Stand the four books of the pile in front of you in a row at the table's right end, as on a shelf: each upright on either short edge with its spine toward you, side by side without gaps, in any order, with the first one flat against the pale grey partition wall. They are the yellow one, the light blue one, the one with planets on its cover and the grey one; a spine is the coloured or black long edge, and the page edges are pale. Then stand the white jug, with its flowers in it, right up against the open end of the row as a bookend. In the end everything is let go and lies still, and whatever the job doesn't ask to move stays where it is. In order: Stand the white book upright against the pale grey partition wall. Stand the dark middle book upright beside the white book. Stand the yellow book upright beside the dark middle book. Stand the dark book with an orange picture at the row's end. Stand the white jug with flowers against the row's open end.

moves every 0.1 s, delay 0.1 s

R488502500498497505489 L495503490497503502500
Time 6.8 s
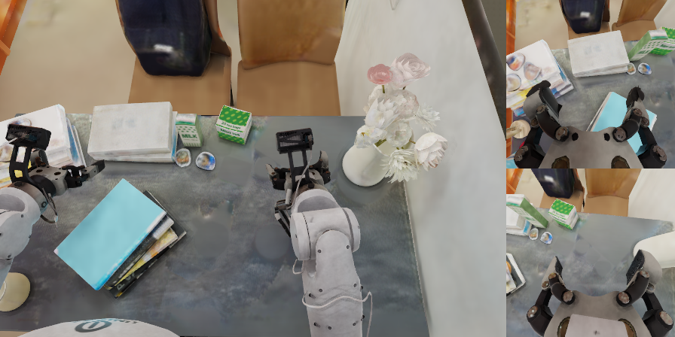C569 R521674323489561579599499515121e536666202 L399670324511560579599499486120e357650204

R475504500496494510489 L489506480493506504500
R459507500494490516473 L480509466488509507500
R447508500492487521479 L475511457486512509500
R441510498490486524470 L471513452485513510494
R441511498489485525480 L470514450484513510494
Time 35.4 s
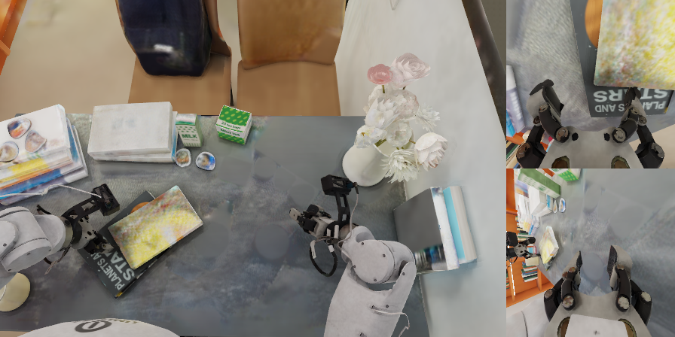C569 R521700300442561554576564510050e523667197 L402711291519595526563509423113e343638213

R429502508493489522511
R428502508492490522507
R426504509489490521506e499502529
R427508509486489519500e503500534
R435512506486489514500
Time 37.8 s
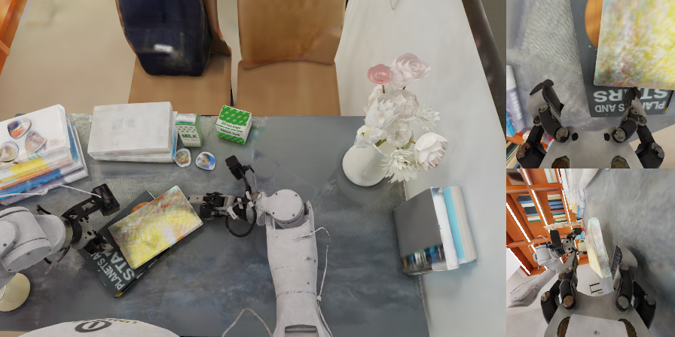C569 R457706307405526518525597495063e521667220 L402711291519595526563509423113e343637213

R487502491
R485502489
R483502489 L502500501
R490496495502499501478 L502500500
R493492496504498502478e506500499
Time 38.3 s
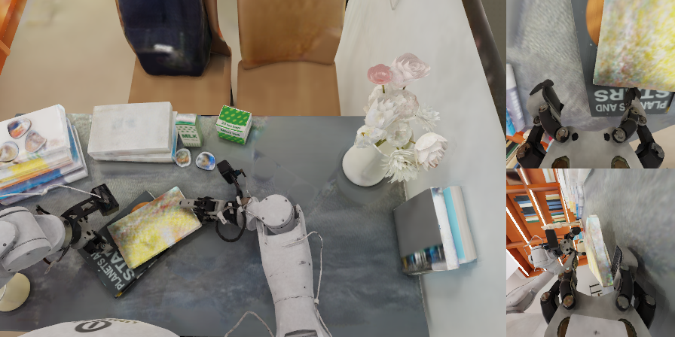C569 R452707304405527518527596495061e522667218 L402711291518595526563509423113e342637213

R493484496508498503476e508500496
R494481495511498503488
R494479495511498503485
R495482495510498503490
R497488497507499502468
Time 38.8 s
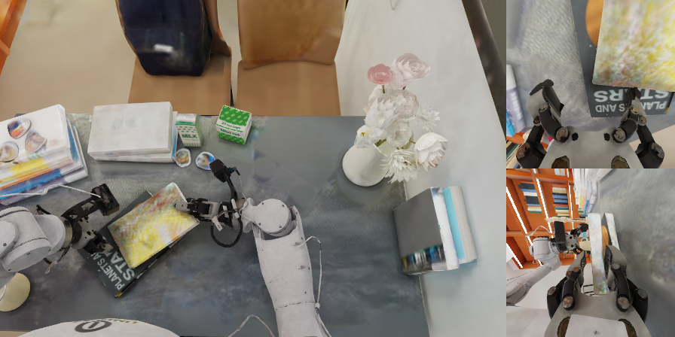C569 R449699302404520519522597511030e524667216 L402711291519595526563509423113e343637213

R498495499503500501472
R499498499501500500479
R499498500500499500479e505500502
R499499500500499501479e505499502
hold
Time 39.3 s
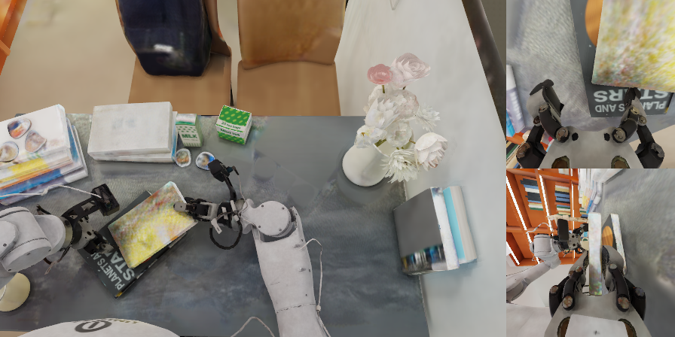C569 R449697302404518519521597514022e525667214 L402711291519595526563509423113e342637213

hold
hold
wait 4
R511493499501503499490 L495494493
R521487499501505499490 L490487486499499500500
R538481501501508498490 L487491469496494501500
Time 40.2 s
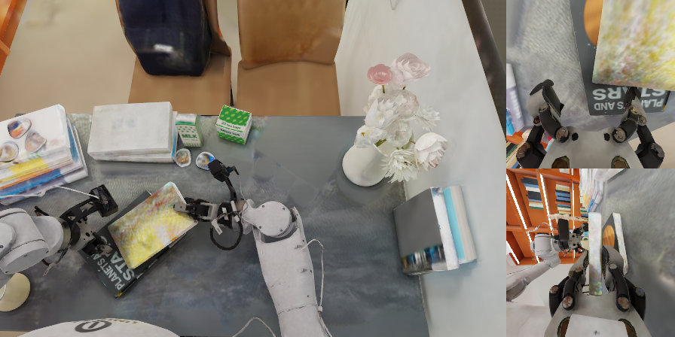C569 R451695301404518521521597515022e527667211 L401708288519595526563508423113e340634211

R548477502501510497490 L487497456493490502500
R555473501503512496490 L490501444490488502494
R556473500503512495490 L490501442490487502494
R560475498503512493490 L492511450492489502495
R562476496504512491490 L493521459493492502500
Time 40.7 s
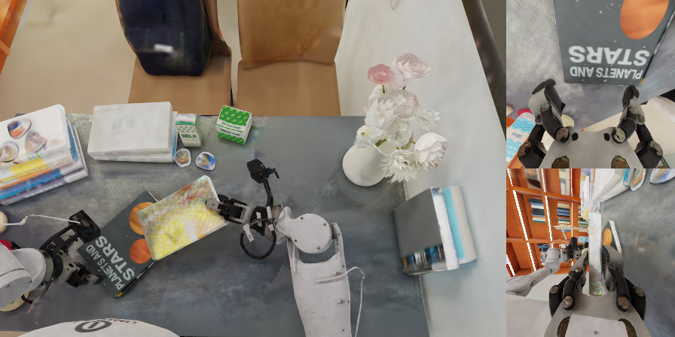C569 R477682300411524538531594513022e537664197 L395709265512598517578501438107e335626202

R564478494505512487490 L496525476496496501500
R564480494505512485490 L498525490
R566482493506511482490 L499516497
R567484493506510479490 L499506499
R567486492506508476490 L498501501
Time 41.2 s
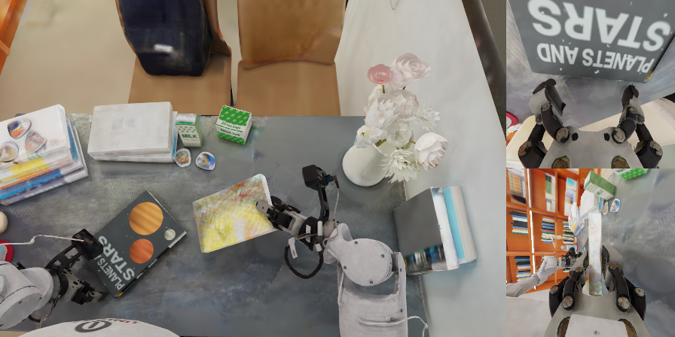C569 R505673296426540555554583513022e547658184 L395717259511598514581499441107e336627198

R566487492506507474490 L498501500
R565489491505507473490 L498501500
R564489491505506473490 L498501500
R562489490504505474490
R561490489504505475490
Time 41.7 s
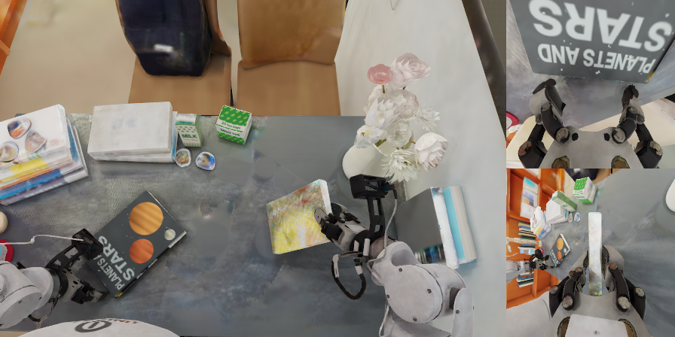C569 R539668290459564566588547510022e555648173 L394717259511598514581500441107e336627198

R558492489504505478490
R555495488503505480490e504483482
R550498488502505483490e502485484
R547501489501504485490
R544503490501504488490
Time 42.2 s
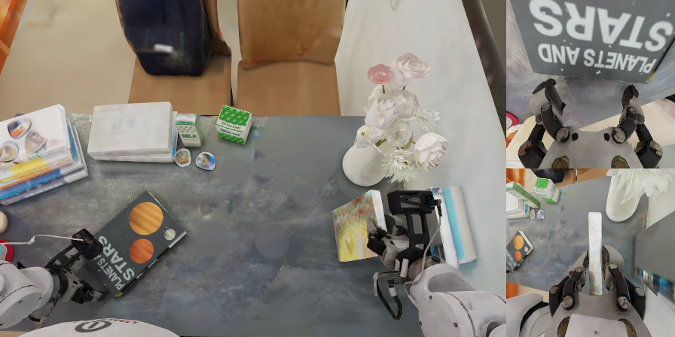C569 R564667284486571569599515505022e555642166 L394717259511598514581500441107e336627198

R543504490501505489490
R537505491501504490490
R532506492501504492490
R519508495501502496490
R509508498
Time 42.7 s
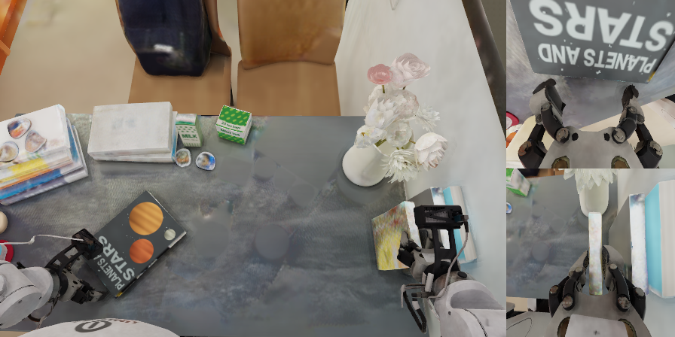C569 R579671279499571570600501500022e553640163 L394717259511598514581500441107e336627198

R504508501
R503509501
R502505501
R502500501
R503499500
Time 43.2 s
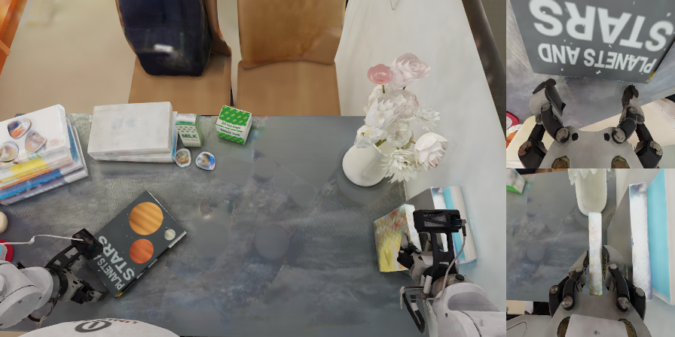C569 R579674279499571570600501500022e552641162 L394717259511599514581500441107e336627199

R503500500
R503500500
R503500500
R502500500
hold
R502500500500501499517 L503500506
R501500500500501499517 L506500512
R500499500500500500514 L509500517500503499500
L509500518500506499500
R500489509506500500500 L510499528501512499500
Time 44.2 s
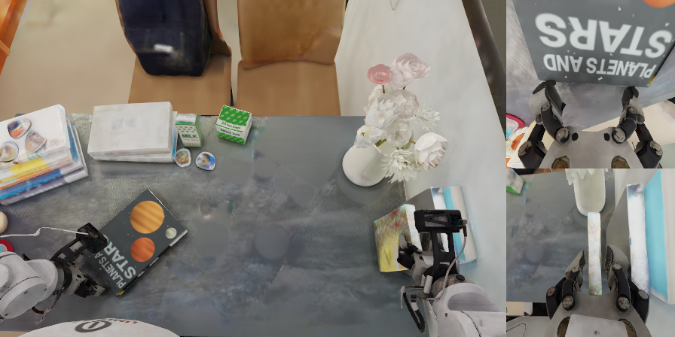C569 R580674279500571571600501499037e552641162 L396717263510599513578500438107e338630201

R500478517512500500500 L510500534500518499500
R500500500500500500500 L500500500500500500500
R500500500500500500500 L500500500500500500500
R500497503 L502499507
R500495504
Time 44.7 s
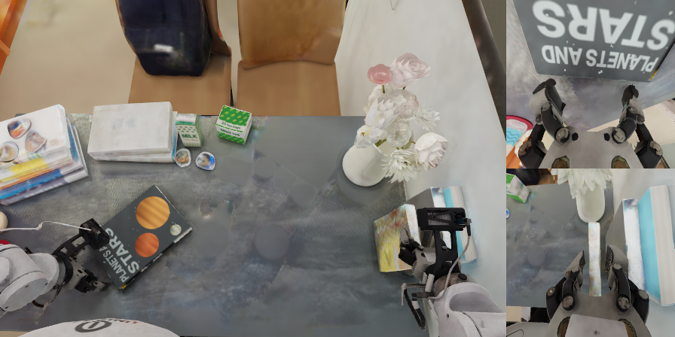C569 R580670282500565576600501500037e551642162 L396717266510599512576500435107e338631202

R500499500
hold
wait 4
R499491507505500500500 L497497501505502502489
R499482513509500500500 L494493503510504505489
R499476517512500500500 L491489504515507508473
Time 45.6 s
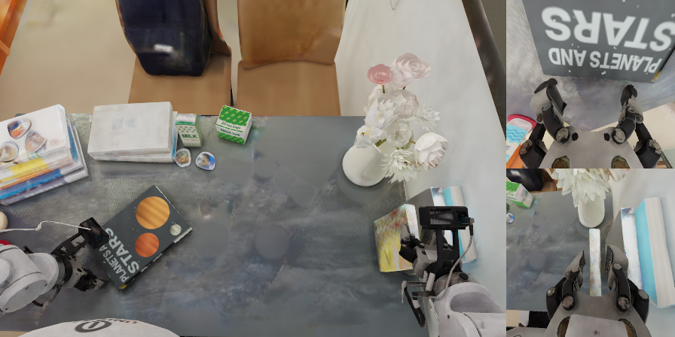C569 R580668284500562579600501500037e549643162 L395716267508598517575506434100e338630202

R499473519513501500500 L489487506519508509479
R484479504515499507500 L483491515518508509469
R469486489516496514500 L479497524515507508479
R461500470513495520500 L481501529511505506481
R457506461511495522500 L486504526506503504491
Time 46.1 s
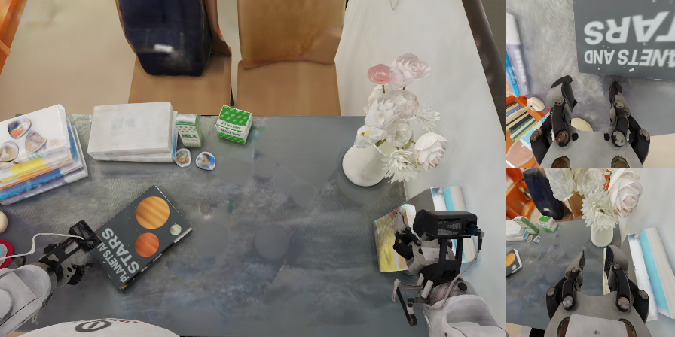C569 R568657284487535593598516507037e537644159 L386712278498588547562538431057e334624200

R469516451506501526512 L496502522503502501495
R480521446502505528512 L504501518
R497527444498510528523 L510500521501506500500
R506530445495513527517 L513499527501511500500
R508533445493513527520 L515497533501513499500
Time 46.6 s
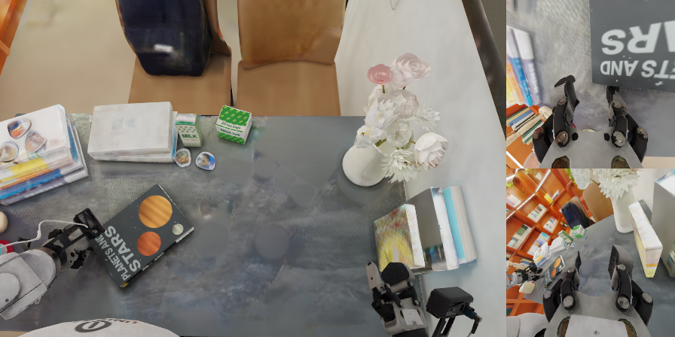C569 R559663262483521596583555503057e517634147 L387713286500588548556540428053e336628204

R506534444493513527512 L517497534501513499500
R503538444493512527508 L520497534502513500500
R500541444493511527500 L521498533502514500500
R498542445493511527500 L524498532501514499500
R497542445493511526500 L524498531501514499500
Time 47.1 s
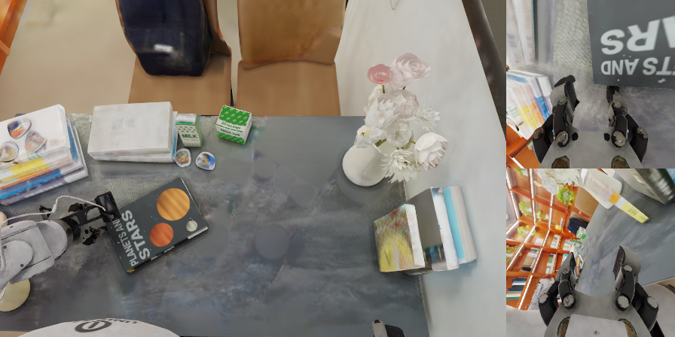C569 R561682233495522597542589482073e512621141 L398713302514588546535540415053e341636215

R496543447493509524500 L526497529501514499500
R497544448494508523500 L526498527501514500500
R496550465496500508500e506528510 L529497526501514499500
R495557480498492494500e503549519 L530498525501514499500
R500545499503492489500 L531498523501514499500
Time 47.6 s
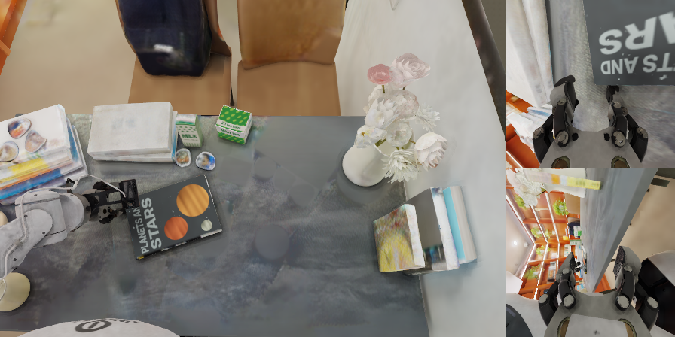C569 R558705213493528596521594474073e514623142 L412713315526587542512540409053e349640227

R502535503502493489500 L532498521501514500500
R502518504501496494500 L533498518500514500500
R506505505502502498500 L534498517500514499500
R503500501 L529498514501511499500
L523498510501509499500e507491524
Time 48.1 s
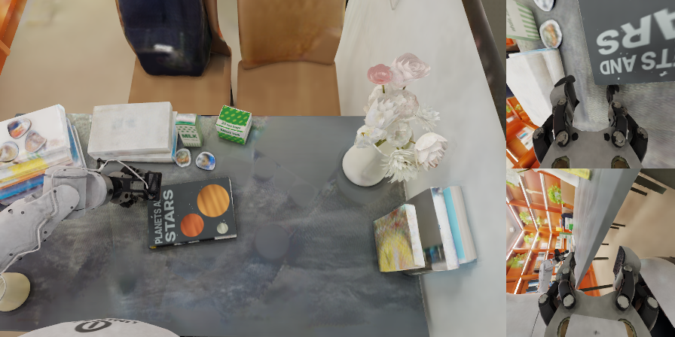C569 R559714213489527596532592477073e511639151 L426713322534587535492540409053e356642238

L513499505500505499500e501491516
L504499503
hold
hold
hold
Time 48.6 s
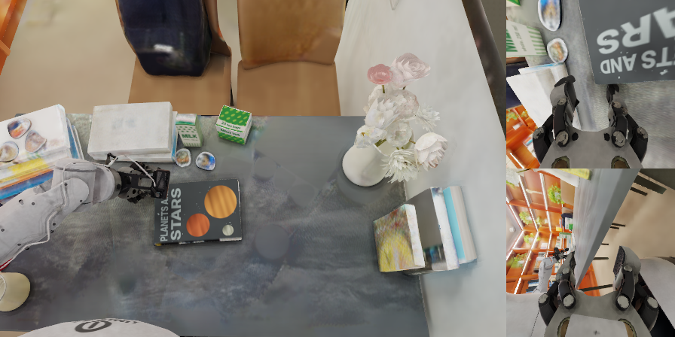C569 R559714213489527596532592477073e511639151 L430713324537587533487540410053e358641243

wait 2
L509499502505500500492
L518499504511500499492
L532500503512501498488
L539501503510501497492
L542501506505503498495
L539502508501504500500
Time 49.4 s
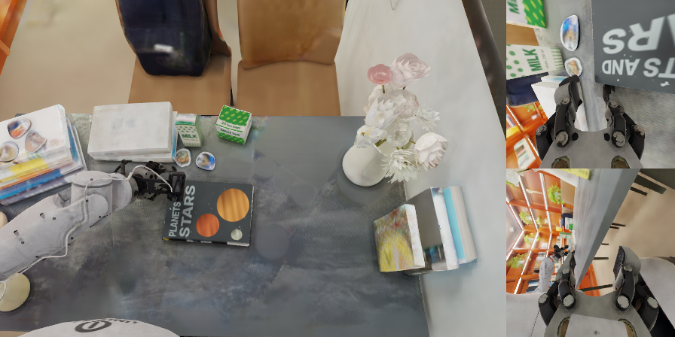C569 R559714213489527596532592477073e511639151 L444712328539579548487556418039e364643245

L539500510500508500500
L540499509500511499500
L539499506500513500500
L540499504500513500500
L541499501500513500500
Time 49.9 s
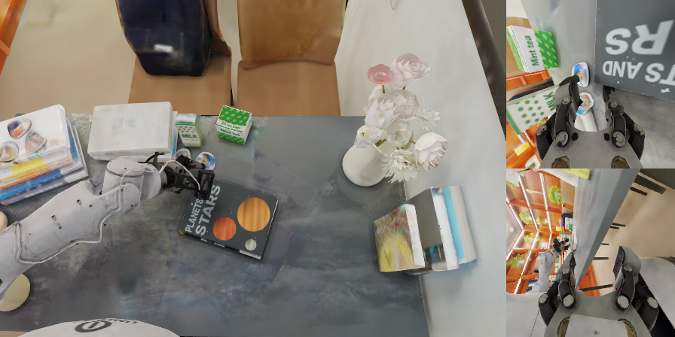C569 R559714213489527596532592477073e511639151 L464712331548578540473556422039e377643254

L540500499500513501500
L540500497498513501500
L540500497497513502500
L540499497496513503506
L540498496495513503506e541478522
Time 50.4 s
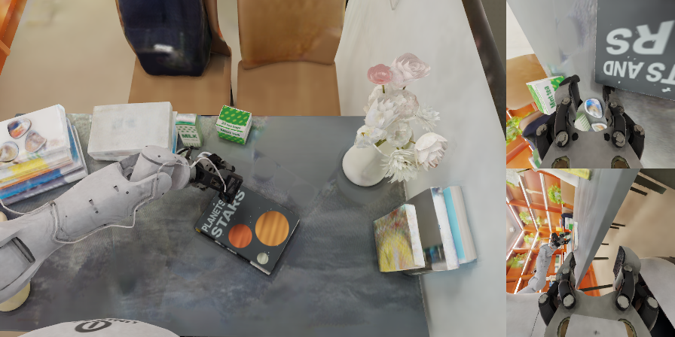C569 R559714213489527596532592477073e511639151 L484712329553581525454552428040e392638263

L537498491495511503508e539479517
L533499487496509505505
L522501475497505504505
L514500465497502502500
L506501458
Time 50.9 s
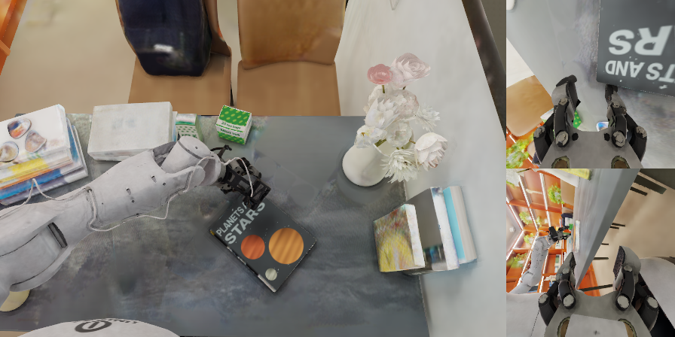C569 R559714213489527596532592477073e511639151 L496712320550586513443544431049e404633267

L505500457
L506500463e484506496
L508500471e491499501
L504500486
L502500494
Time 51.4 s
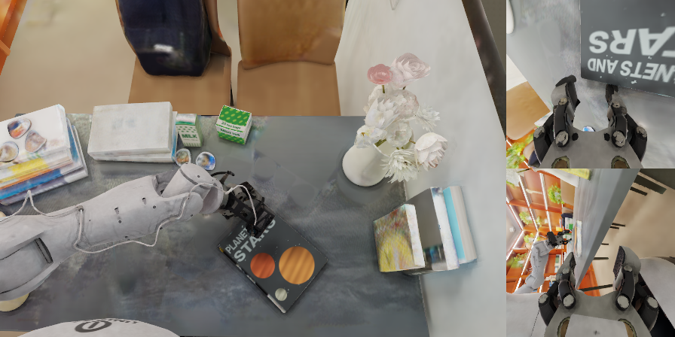C569 R559714213489527596532592477073e511639151 L498712306551585512443544431049e398637264

L501500498
L501500498
L501500498
L501500498
hold
L494500497
L488500496
L492501493
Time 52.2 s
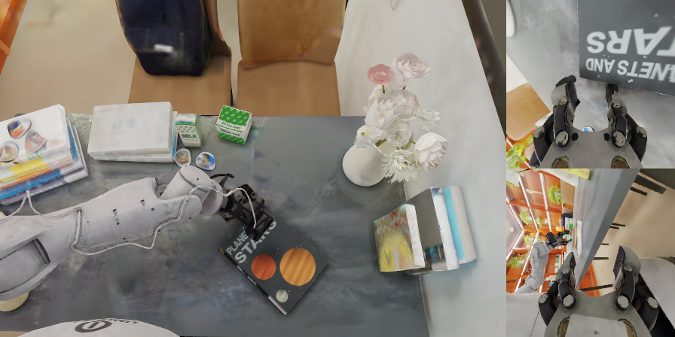C569 R559714213489527596532592477073e511639151 L496712304551585511442544431049e396637264

L499501491e495496503
L510500483e502497503
L515500481
L523499474
L527499469
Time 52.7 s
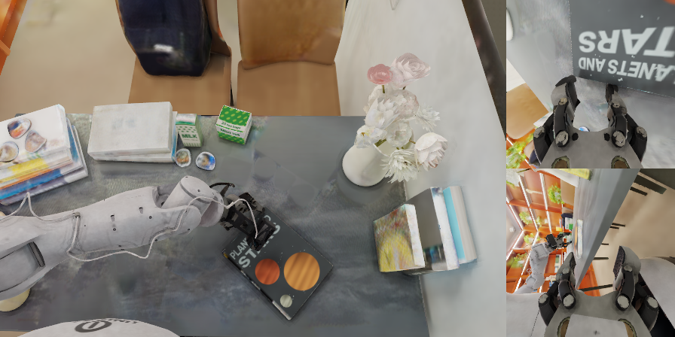C569 R559714213489527596532592477073e511639151 L499712299550586513443544431049e396637264

L527500468
L527500469e517504496
L526499470e518502497
L525499470
L526499471
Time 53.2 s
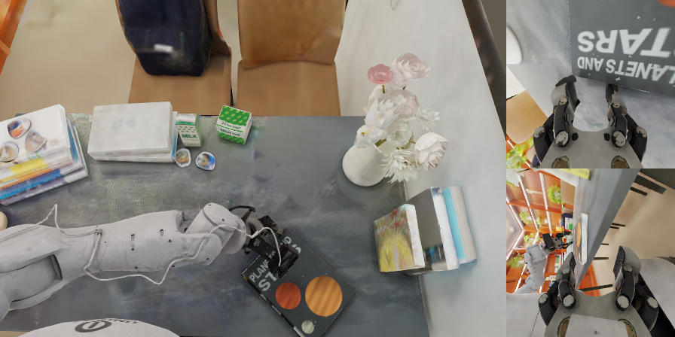C569 R559714213489527596532592477073e511639151 L511712284550585512443544431049e404640261

L526500469
L526500470
L524501471
L521501475
L517501479
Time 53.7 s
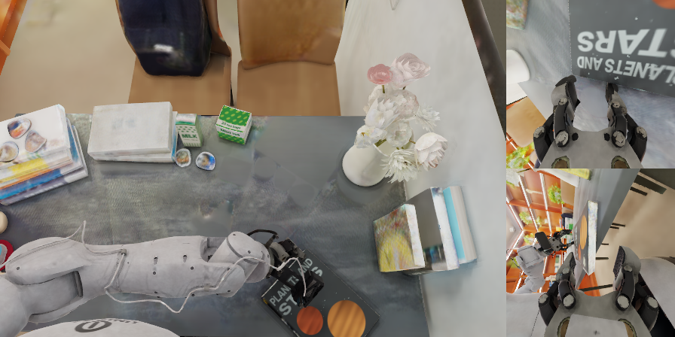C569 R559714213489527596532592477073e511639151 L523712270551585512442544431049e413643256

L509502490
L503501496
hold
hold
R497500510499504501500 L491496509
R494500521498508502500 L482490517
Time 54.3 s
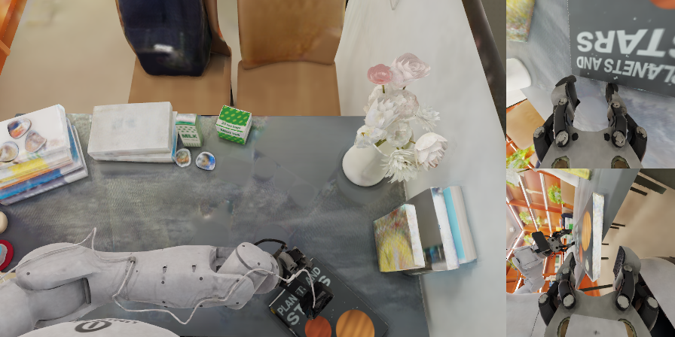C569 R559714214491529595531592475073e510640152 L526711266551585511442543431049e414644255

R491498525499506501500 L464481526496495502500
R491497523 L452475528491491504500
R493498520 L443470530487488505500
R492498520 L439468529485486505500
R495493513501500500479 L437468530485485505500e456484514
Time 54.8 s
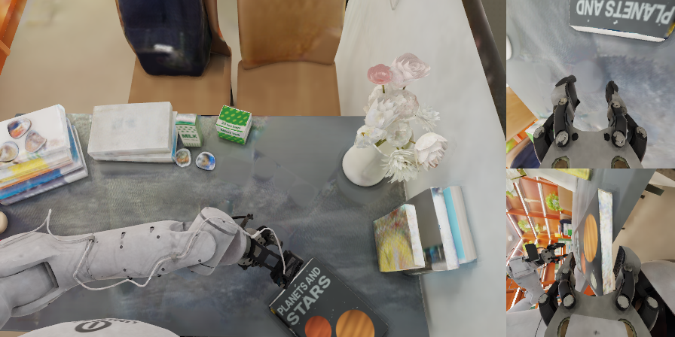C569 R555714225496530595528592472073e501640154 L501700277543590501451524416049e397641259

R496487507501500500479e499490492 L437469530485485505500e456476517
R497473504500500500467e496479485 L435471532489483504500
R494462503500499500478 L434474531491481502500
R495459504501500500479 L432478528494478499500
R496477502500500500489e490487495 L459487519499486499500e461485494
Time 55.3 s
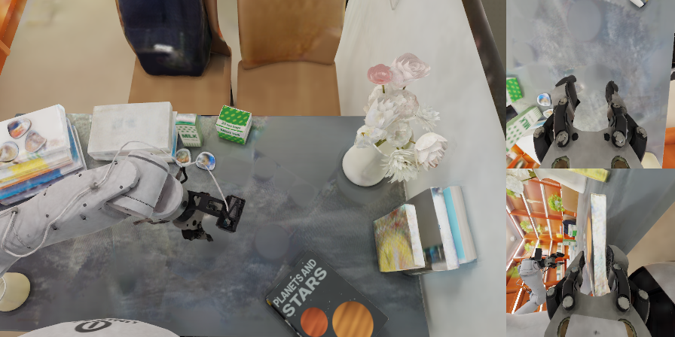C569 R553701228496529596527592473033e497635151 L469687291540591493480501402049e377634263

R498492500500500499493e492499502 L485497506501496500500e484490500
Re492506507 Le498496502
R499484503 L472493511499490498500
R499484503500500500473e493495500 L472492512499490498500e475493490
R500490501500499499473e497496499 L455491518500484498500
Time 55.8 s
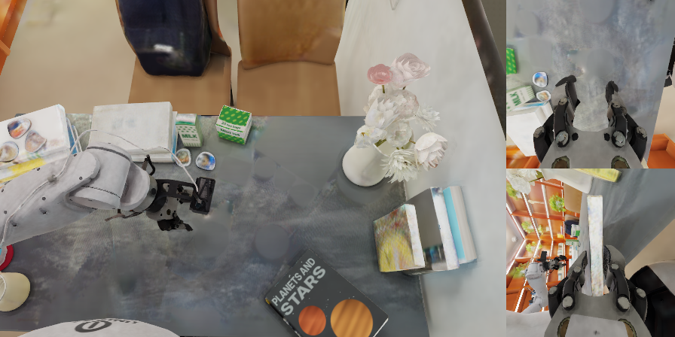C569 R552696229496529596528592473025e493632151 L459685295542591497493501400049e362629258

R500497499500500500476 L446487518500479495500
R500497500500500500476 L431488524501475496500
R500497500500500500476 L438488520501477496500
R501498500 L453491514500483497500
L465493511500487498500
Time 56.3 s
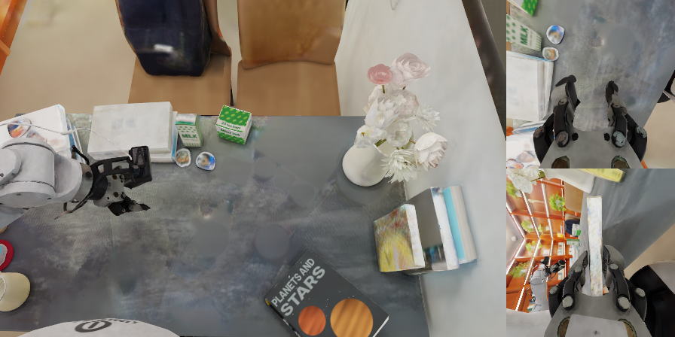C569 R552695228495530595528592472025e493632151 L432679305547587514528499404049e345623246

L483496506501494499500
L493499502
hold
hold
hold
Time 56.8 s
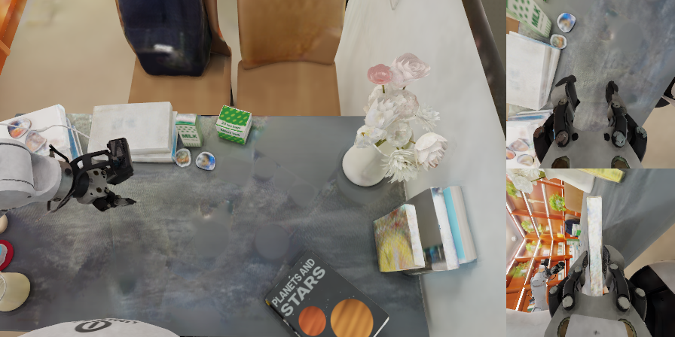C569 R552695228496530595528592472025e494631150 L428678306547587517534500406049e341621242

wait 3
R502489508499493497490
R504478515497486495490
R505466525495478490490
R504461531493474487490e555488481
R501460537493475483490e556489486
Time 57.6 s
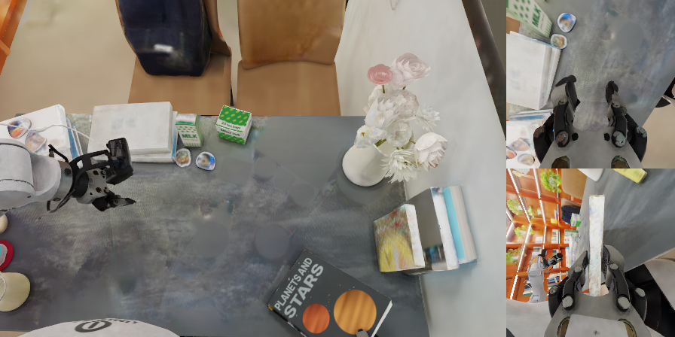C569 R554683237475538589544586476025e506630147 L428678306547587517534500406049e341621242

R497464539493477480490
R500467545493480477490
R506468550494483474490
R513473554496487473490
R518477555497490473490
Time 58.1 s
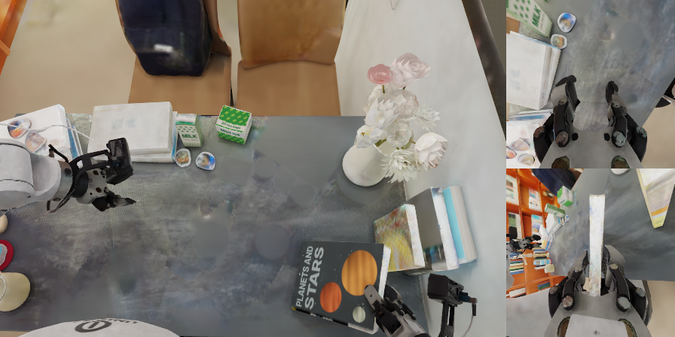C569 R557669259470563571580557483025e534630147 L428678306547587517534500406049e341621242

R517482547499492474490
R514484540500492475490
R510489530499492477490
R508491525500492478490
R506494521500493480490e524497519
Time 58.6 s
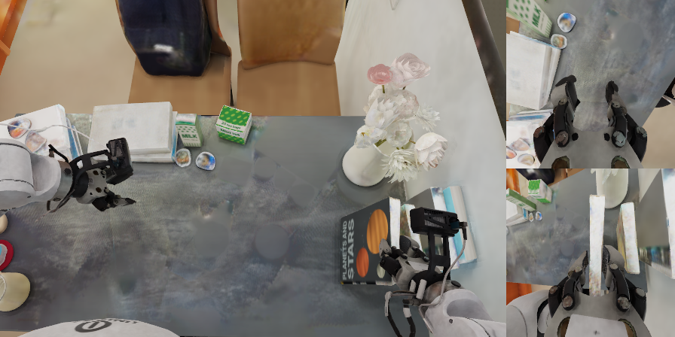C569 R564664275489574566597521493025e557631157 L428678306547587517534500406049e341621242

R506495520500494481490
R503501513500497488490
R501507506501499495490
R501511501
R502511500
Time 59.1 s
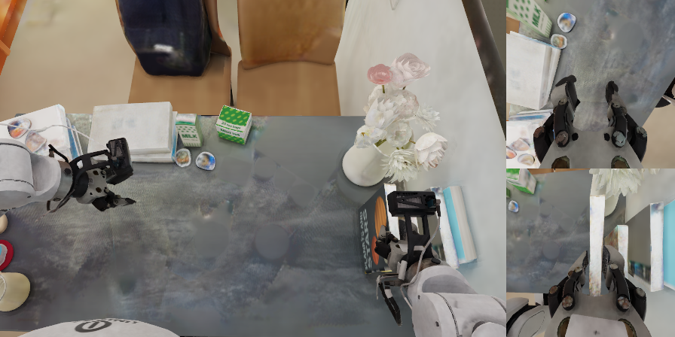C569 R566665281500576565600500500025e564629163 L428678306547587517534500406049e341621242

R503507500
R503502501
R503501500
R503501500
R503501500
R503501500
R503501500
R502501500
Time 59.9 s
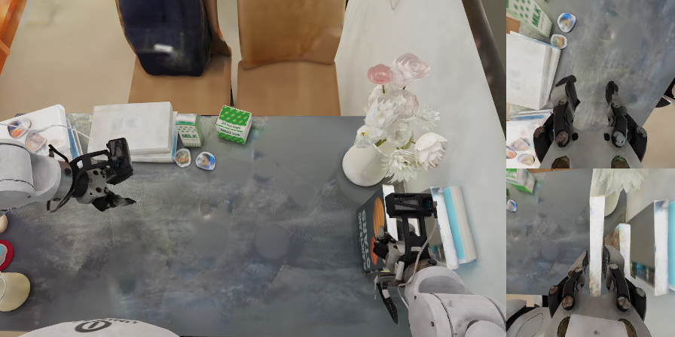C569 R566666281500576565600500500025e564629162 L428678306547587517534500406049e341621242

hold
hold
hold
R501501499499500500514
R501501499499500500514
R500501500500500500513
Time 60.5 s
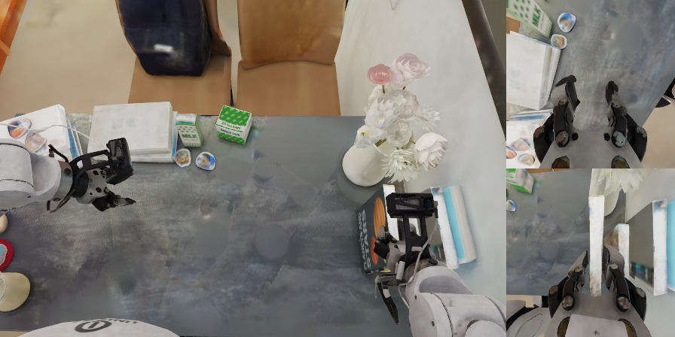C569 R567667281501576565600500499034e564629162 L428678306547587517534500406049e341621242

R498499501
R498499500
hold
hold
hold
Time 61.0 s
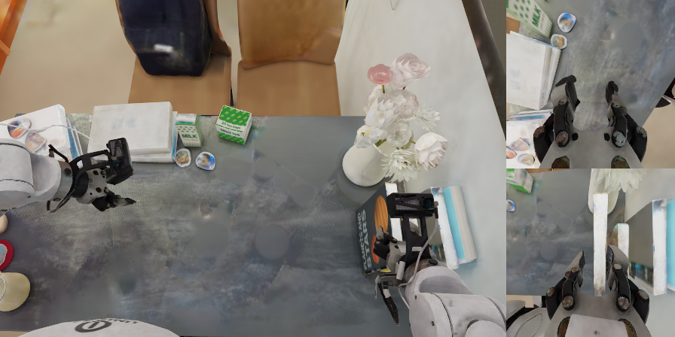C569 R566667281501576565600500499038e563630162 L428678306547587517534500406049e341621242

hold
R500490509505500500500
R500480518511500501500
R500470526517500501500
R500465530520500500500
R487472527521500506500
R473482522521498512500
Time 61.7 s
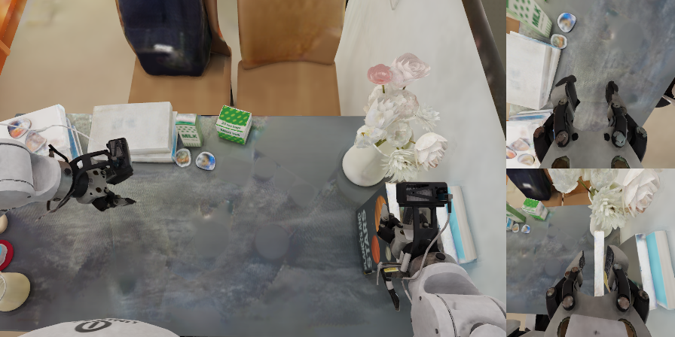C569 R566655292500557582600501499038e560634163 L428678306547587517534500406049e341621242

R460499513519497517500
R453512508516496519500e461522491
R464534504506497502489e475514496
R479547504498499485489
R486552503493498477482
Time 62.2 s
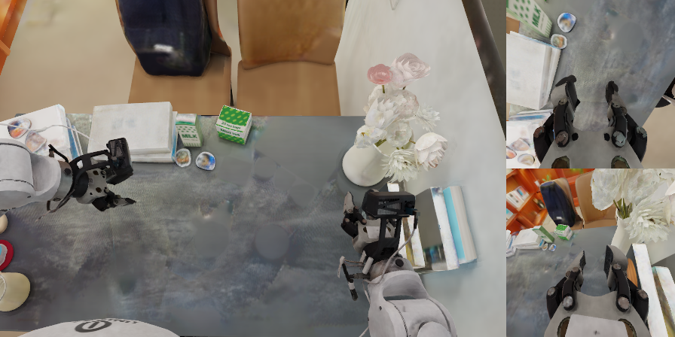C569 R549662298492536593600508506029e549642162 L428678306547587517534500406049e341621242

R489552502492498474488
R491550503492498474485
R490550503491498474490
R495548500488502476491
R499546498487505478500e499520525
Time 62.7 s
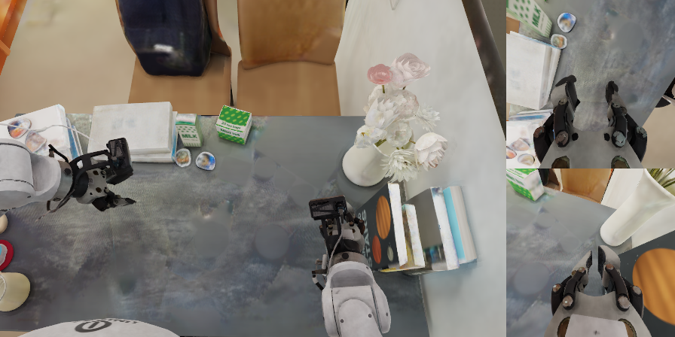C569 R547686298510551585594466509008e553644167 L428678306547587517534500406049e341621242

R505539495485510482494
R510534492483515485500
R512527492484517487500
R514526492484518488500
R515526492484518489500
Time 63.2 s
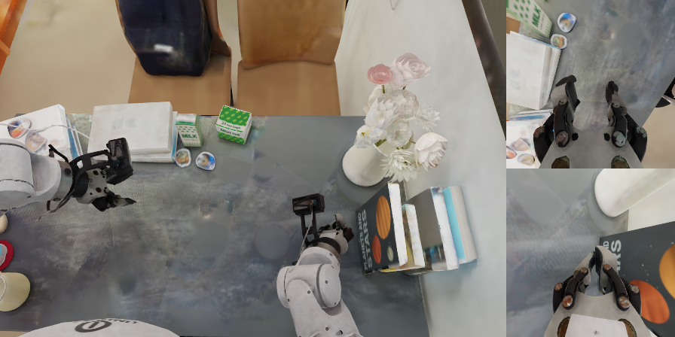C569 R554706292549567556579439502000e548656182 L428678306547587517534500406049e341621242

R514526492484518489500
R514519495488513491500
R514513498491509494500e470513516
R515506500496505497500e473509503
R512504500499503500500
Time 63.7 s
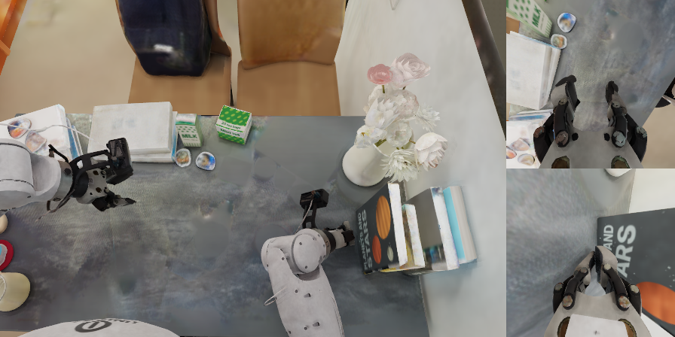C569 R561715289567568530571430500000e537664193 L428678306547587517534500406049e341621242

R514500501
R514500500e491501496
R517500500e489501495
R517502498
R519501498
